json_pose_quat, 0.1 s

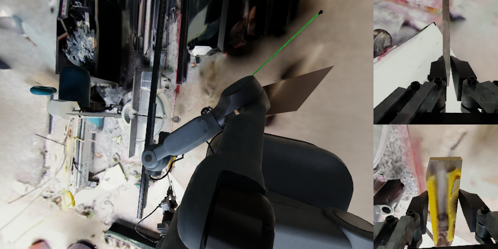R 214 -118 136, 0 17 -99, -100 -2 -1, 36. L 211 134 59, 26 -59 -76, -91 -41 1, 8. Camera 45 -365 954, 15 12 -98, -97 -18 -17
{"right": {"position": [0.214, -0.118, 0.136], "rotation": [0.061, -0.711, 0.698, 0.057], "gripper": 0.036}, "left": {"position": [0.211, 0.134, 0.059], "rotation": [0.189, 0.789, -0.508, 0.288], "gripper": 0.008}}

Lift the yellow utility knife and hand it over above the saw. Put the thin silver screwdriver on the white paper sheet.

{"right": {"position": [0.218, -0.076, 0.137], "rotation": [0.062, -0.705, 0.704, 0.057], "gripper": 0.000}, "left": {"position": [0.219, 0.194, 0.046], "rotation": [0.184, 0.791, -0.506, 0.289], "gripper": 0.000}}
